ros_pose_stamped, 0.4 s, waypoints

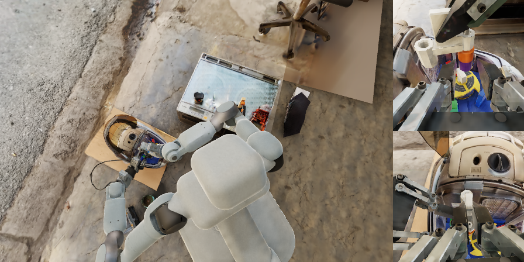R 391 263 265, 50 51 -70, 72 -69 0, 8. L 372 252 220, 49 -74 -46, -83 -56 2, 26. Camera 23 89 1531, 23 -13 -96, -49 -87 0
right_pose: {position: {x: 0.3912, y: 0.2629, z: 0.2650}, orientation: {x: -0.848, y: -0.361, z: -0.357, w: 0.150}}
right_gripper: {position: 0.0078}
left_pose: {position: {x: 0.3719, y: 0.2523, z: 0.2201}, orientation: {x: 0.756, y: -0.395, z: 0.457, w: 0.250}}
left_gripper: {position: 0.0265}

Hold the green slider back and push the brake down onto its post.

right_pose: {position: {x: 0.3912, y: 0.2630, z: 0.2652}, orientation: {x: -0.848, y: -0.361, z: -0.357, w: 0.150}}
right_gripper: {position: 0.0000}
left_pose: {position: {x: 0.3563, y: 0.2845, z: 0.2217}, orientation: {x: 0.780, y: -0.401, z: 0.421, w: 0.230}}
left_gripper: {position: 0.0273}
